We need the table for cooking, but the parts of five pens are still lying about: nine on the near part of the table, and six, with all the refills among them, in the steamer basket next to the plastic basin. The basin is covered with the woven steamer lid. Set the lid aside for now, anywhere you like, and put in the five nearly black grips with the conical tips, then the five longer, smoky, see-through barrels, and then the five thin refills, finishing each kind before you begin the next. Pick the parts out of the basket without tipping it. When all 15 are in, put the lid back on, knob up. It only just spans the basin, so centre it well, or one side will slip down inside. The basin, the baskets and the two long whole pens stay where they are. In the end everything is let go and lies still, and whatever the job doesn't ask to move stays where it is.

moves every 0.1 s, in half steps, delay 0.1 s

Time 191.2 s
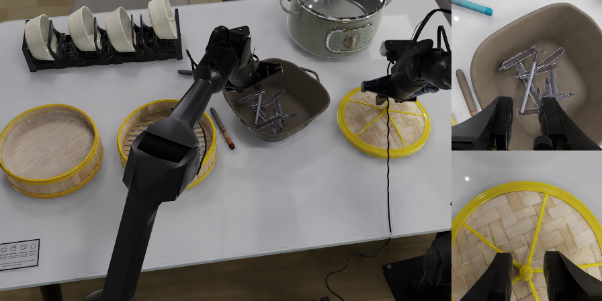C554 R594726452498590544600500504023 L513712449518589542598478504021

L436502461480472493500
L433508458478470494500
L430512453478468494500
L439514459479472496500
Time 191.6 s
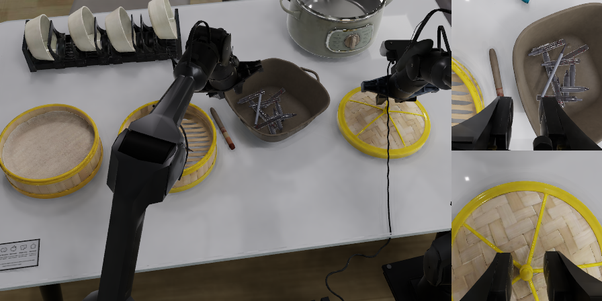C554 R594726452498590544600500504023 L503710443515592536595477520021

L433516458479470496500
L430520453476468495500
L439522456479470496500
L435522454478468497500
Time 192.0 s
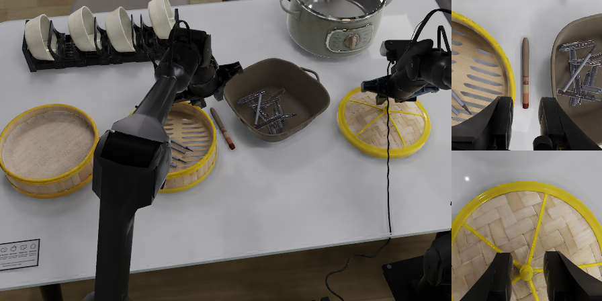C554 R594726452498590544600500504023 L492709437512594531590477537021

L430526450478466497500
L439526456478470497500
L435534454476468498500
L434544449473466498500
